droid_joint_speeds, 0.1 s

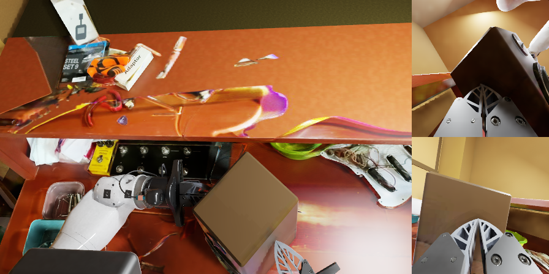R joints 34 96 -62 -116 29 -41 67, 217 -190 169, 81 55 22, 52 -83 18, 0. L joints 80 -68 -61 -80 -27 -46 -71, 320 -53 170, -10 -97 22, -85 -4 -52, 0. Camera 8 -204 964, 49 20 -85, 10 -98 -17

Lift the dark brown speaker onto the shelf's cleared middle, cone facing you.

[-0.09, 0.00, 0.01, -0.08, 0.08, 0.02, 0.01, 1.00, 0.02, 0.01, 0.00, -0.05, -0.06, 0.00, 0.00, 1.00]
